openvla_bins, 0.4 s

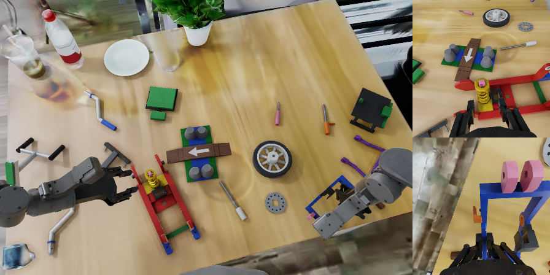R 351 174 819, 4 39 92, -63 -71 33, 7. L -187 108 790, 77 -11 63, 42 83 -37, 38. Camera 878, 0 -43 -90

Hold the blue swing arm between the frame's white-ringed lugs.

61 105 125 131 67 118 0 150 114 121 162 140 200 103
